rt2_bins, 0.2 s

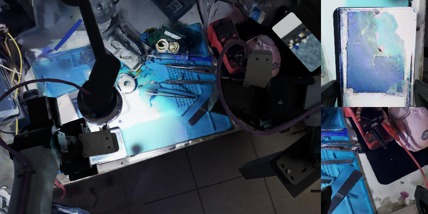R 216 -234 113, 41 -30 -86, -63 -77 -3, 89. L 318 134 36, -6 -28 -96, -94 35 -4, 79. Camera 141 52 875, 19 -14 -97, -58 -82 0

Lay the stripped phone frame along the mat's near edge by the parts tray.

0 128 128 128 128 128 128 0 129 128 124 129 128 128 60
